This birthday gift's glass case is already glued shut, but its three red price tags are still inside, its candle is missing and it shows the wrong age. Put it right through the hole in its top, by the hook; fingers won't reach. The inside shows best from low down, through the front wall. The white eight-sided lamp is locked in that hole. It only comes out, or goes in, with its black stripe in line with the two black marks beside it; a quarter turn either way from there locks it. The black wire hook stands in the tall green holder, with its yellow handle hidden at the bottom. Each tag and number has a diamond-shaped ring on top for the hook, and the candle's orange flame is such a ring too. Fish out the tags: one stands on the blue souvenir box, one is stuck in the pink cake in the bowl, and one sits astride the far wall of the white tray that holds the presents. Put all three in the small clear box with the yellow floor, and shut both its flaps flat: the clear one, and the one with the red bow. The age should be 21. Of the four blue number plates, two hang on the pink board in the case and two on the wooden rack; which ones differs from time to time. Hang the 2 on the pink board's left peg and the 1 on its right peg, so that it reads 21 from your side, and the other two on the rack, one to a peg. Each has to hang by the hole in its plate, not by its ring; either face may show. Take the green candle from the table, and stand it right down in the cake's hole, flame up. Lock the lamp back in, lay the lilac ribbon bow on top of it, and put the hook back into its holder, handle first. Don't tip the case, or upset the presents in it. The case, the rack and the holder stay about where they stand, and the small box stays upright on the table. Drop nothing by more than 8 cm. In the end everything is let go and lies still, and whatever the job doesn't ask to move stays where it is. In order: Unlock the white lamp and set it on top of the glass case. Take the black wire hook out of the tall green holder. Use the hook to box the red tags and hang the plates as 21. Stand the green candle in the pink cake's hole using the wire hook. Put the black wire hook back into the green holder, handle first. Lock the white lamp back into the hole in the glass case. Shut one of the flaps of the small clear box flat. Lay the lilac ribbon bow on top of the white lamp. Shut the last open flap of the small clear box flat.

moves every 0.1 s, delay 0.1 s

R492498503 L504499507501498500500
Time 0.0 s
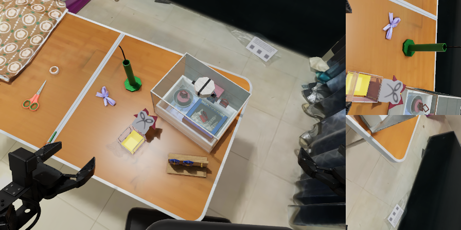C568 R603664295493559581600500509108e577650175 L435666294535559573591497460108e426628166

R485496507501500500500 L507497514502497500500
R468490515503499500500 L518492530506494499484e492517518
R456488520504499501500 L525489544509490499484e492526528
R448486523504498501500 L534487550510490498473
R447486523504498501500e496508521 L537485555511490497480
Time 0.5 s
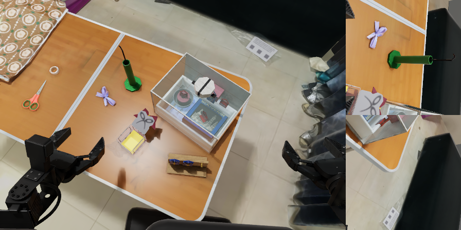C568 R590661301494556582600499508108e574653179 L439664308522552582596501473095e425636174

R446484524505497501494e495508523 L538484557511489496475
R449485523504498500494 L537486556510488497482e512534555
R446485523504498501493 L537487557510489497475e509527557
R444483524504497502495 L536489558510491498482
R446486524504498501495 L527497556507494498479
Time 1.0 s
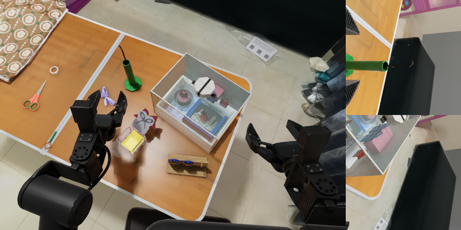C568 R565655311492551585600500509102e568657191 L453658337502535594600501497060e431654200

R446488525504498501500 L521503553504497498486
R445495525503497501500 L508505539502498500488e494504540
R447498526e489502526 L504504525501500500494e484499528
R449505526500499501495e500501528 L499503512
R456507528501500500495 L501501504
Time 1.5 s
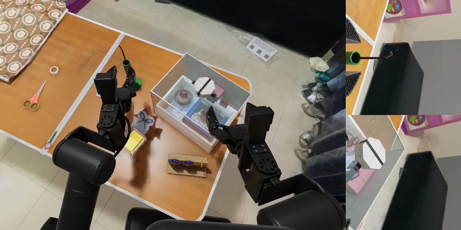C568 R538652323490548587599500511098e559659203 L459659357498530595600500502041e433658219

R469507522501499500495 Le487497505
R475505514 Le483496506
R490501507
R496499502
hold
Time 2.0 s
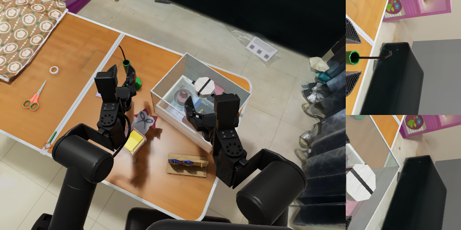C568 R526655330490547588599501511093e558659211 L459659357498530595600500502040e429657222

hold
R499503507500500500494 L501502507500500500493
R498506512500500499494 L501504515500500500493
R497510519500500499485 L501506523500500500486
R497511523500499500487e517497520 L500507527500499500489e497497525
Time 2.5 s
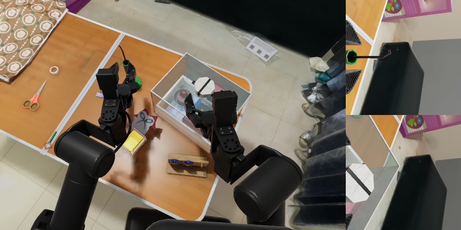C568 R525656334490547588599500511087e559659214 L459661362498530595600500502034e430657225

R499511520499499500486e521497520 L500506524500499499487e495496523
R504508518500501498491 L500505521500500500492
R501503510500501499460 L501503511500501500476
R499501503500500500460e505499504 L501500503500500500478
R500500501500500500460e506499502 L500500500500500500487
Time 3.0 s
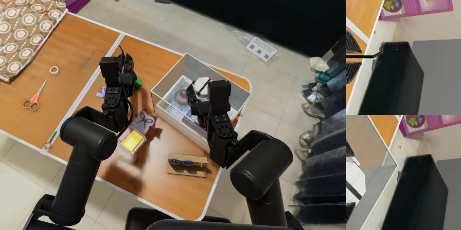C568 R524660341490547587599500511061e564658220 L459663371498530595600499503009e429656233

R500500501500499500460
R500500500500499500460
R500500500500500500460
R499500500500491500490 L500492500
R498500500500482500490 L500484500
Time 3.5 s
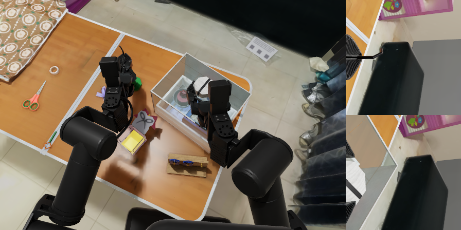C568 R524660342487547587599500514060e568657221 L459663371498531595600499503004e429656234

R499500500500474500490 L500474501
R498500499500468499490 L499469501e494496513
R499500499500466499490e574463515 L499467501e494495514
R500500499500466499490 L499467502
R500500498501467499490 L499467502
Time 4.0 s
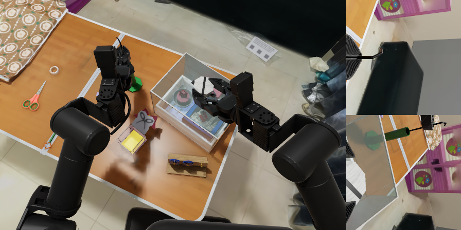C568 R523660341445547569578501562060e597646228 L459652370498531595600499502004e428655239

R500501499501467499490 L499467501
R500501499500467499490 L499466501
R501500500500467499490 L499467501
R500500500500467499490 L499466501
R500501501500467499490 L499467501e502493520
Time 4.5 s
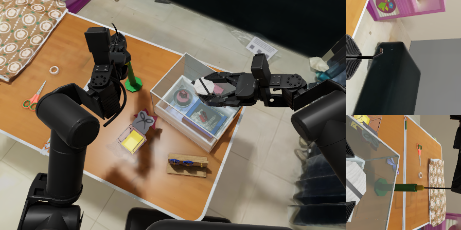C568 R522660340415547523526500597060e607630242 L459637370498531595600500502004e430653247

R500500502500473499490 L499466501e500491522
R500500502500479499490 L498467502
R500493503500489500490 L499470502
R500487504 L499474501
R500483502 L499484500e490492510
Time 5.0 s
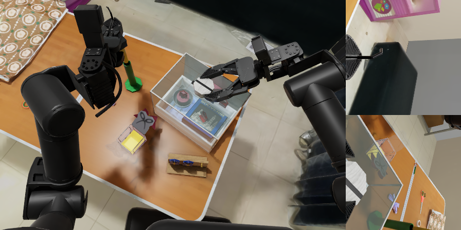C568 R522659339412547490488500599060e596623259 L459624371498531595600500502004e432650256

R500481501 L499492500e481493504
R500487500 L498501501
R501495500
hold
hold
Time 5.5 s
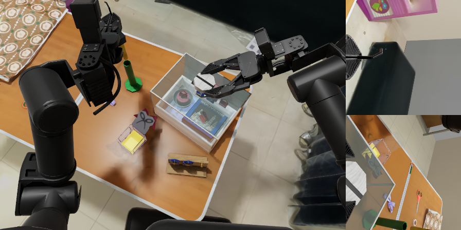C568 R521654339412547490488500599060e597622260 L459621371498530595600499502004e429648258

hold
R497499507500504500490
R494499515500507500490
R487498524500511500490 L499500499501500491497
R482498533500515500490 L498500497502500482497e495508482
R480496535500515500490 L496502494502500474497e499513472
R480496535500515500490 L495503493502501469497
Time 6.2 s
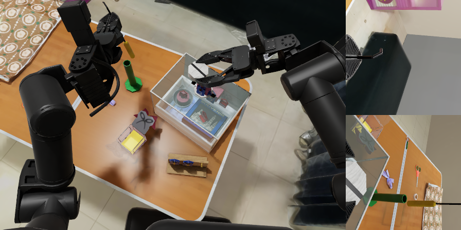C568 R516654352412548507509501600060e595622261 L460620370504527596598481501004e429650253

R484499525501511500490 L495504492502501466497
R489503515501506501490 L493503493501500466497
R495509508 L493503493501500466497e508510468
R497513504 L493503494502500465497e504508468
R499509502500500499519 L495509494501500467497
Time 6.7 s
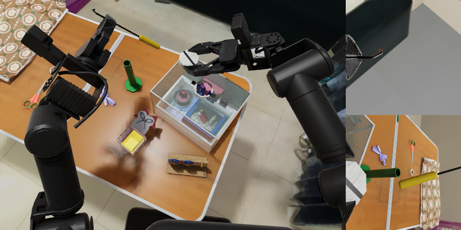C568 R511656362414547520523500597060e589623263 L458618367520512597568426495004e437657238

R499504500500500499519 L498507494501500466497
R501494499500500500516 L500505494501501466497e519504476
R503486499500500500507 L501506495502501466497e507502476
R508467498 L505509495501501467497
R511451497500500501500 L509509495501501466497
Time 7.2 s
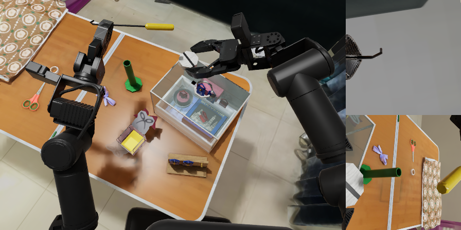C568 R511653361414547520523501597077e590623263 L458619364523492597511401489004e445660226

R504438497500503506493 L513507496502501466497e499500484
R495435496499505509493 L517510496501502467497e498500487
R489436494498506511487 L522510496501503467497
R488435495498507512490e493503502 L524509497502502467497
R487435494498506512485e487505505 L525510498502502466497e503500500
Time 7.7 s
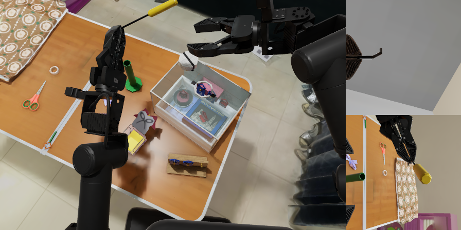C568 R511623359410536526531509595067e594618264 L464621363513473595449415483004e448660219

R485436493498506513489 L526510498502502466497e501500504
R485441495498506511488 L523507498501502473497
R485446496498505510492 L520504499501502479497
R486460500500502506495 L510501499501501488497e493500508
R488475503 L505500500501501497497e484500508
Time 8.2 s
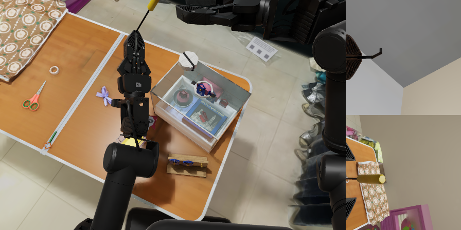C568 R503595357408521534538520590050e587619267 L474625362499466594415451482004e450660221

R493491503 L501497500
R497497501e503495501 L502497500
Re505497500
R502501501
hold
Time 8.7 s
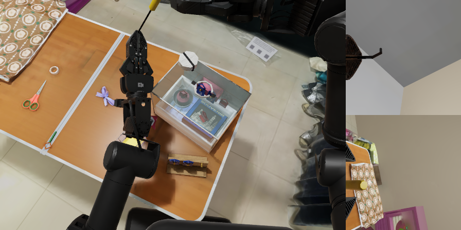C568 R501590357408520533537520591049e585616270 L475625362500465594414452482004e447660222

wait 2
R493502504500500500493
R486504507499500500493
R478506509499500500485
R474506511499500500488
R476507509499500500486e492494506
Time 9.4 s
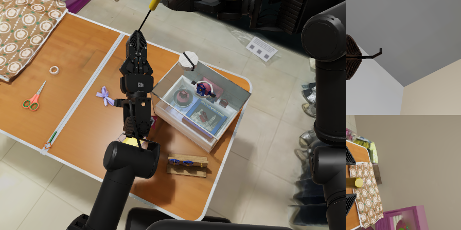C568 R495592360408520534538521590038e582615271 L475625362500465594414452482004e447660222

R481505508500500500491e497493504
R492504505500500500468
R497502501499500500471
R499500500500500500483
R499500500500500500485
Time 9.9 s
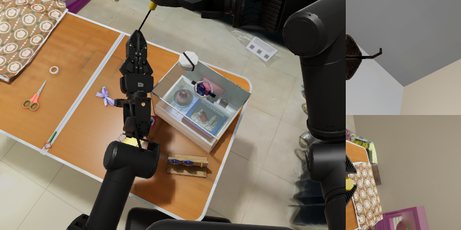C568 R489594363408520534538522590016e579613273 L475625362499465594414452482004e447660222

R500501500500500500485
R500501500500500500485
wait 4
L500500500500500500523
L500500500500500500523
L500500500500500500518
L499500500500500500507
hold
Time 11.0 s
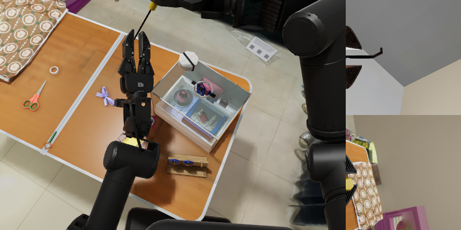C568 R489594363408520534538522590016e579614273 L475625362500465594414453482024e447660222

hold
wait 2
L499504491
L499507482
L500513470501500507500
Re508494500 L501516463503500514500e454492478
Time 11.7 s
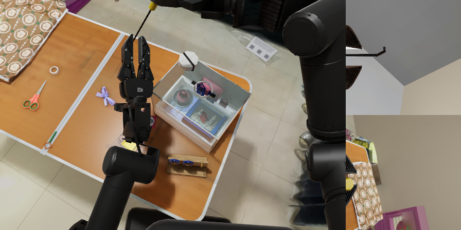C568 R489594363408520534538522590016e580613273 L475626357500464593415451481025e444659218

R504501496500501498490e514493498 L502518464504501524500e440487485
R512504495500502495490 L505516466506503532500
R519505486499503491490 L503514468507502533500
R525508480499505488490 L502515470507502533500
R529505478500506488490 L501514471507502533494
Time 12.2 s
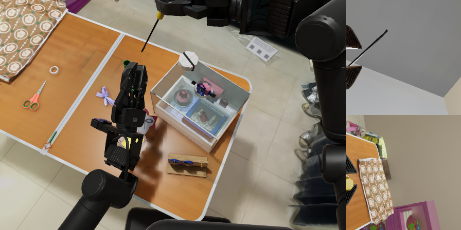C568 R494597358412529537543520588016e586612271 L476633340521459589448418475025e420652209

R529508478499505487490 L500515472507501534494
R528511479499505487490e520492493 L501514471507501533492e471476484
R528510480500506487490e520491493 L501514471507502533495e473475483
R529513481499506487490 L499515471507501533494
R528513481499505487490 L498516470507501533500
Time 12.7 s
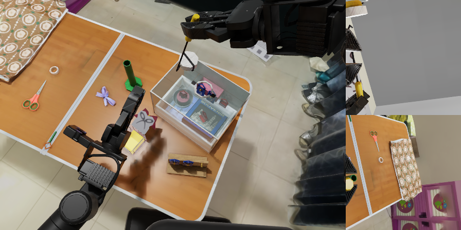C568 R509604347426550544555509583016e595609268 L478639325547470583505407464017e404640202

R525514483500507489490 L500519468507502533494
R522516486500508490490 L500520468507502533500
R515521494499513494490e511501492 L500524467507501532495
R507523501499517498490 L500527466507501532500e490475482
R502528502498519500490 L500534463507502532500e495477479
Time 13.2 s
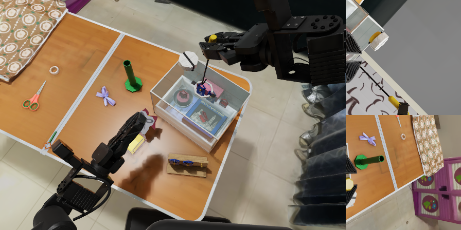C568 R519612342444561556570499571016e600609265 L478649309560494579556433452010e392625195

R500530501498519500490e507511489 L499537462507501532500
R499529498499517500490e507511489 L498543462505500531500
R501530496499517499490 L499544462504501530500
R502527497494510503490 L496545470500500522492
R504523500490503506490 L493544477497498514492
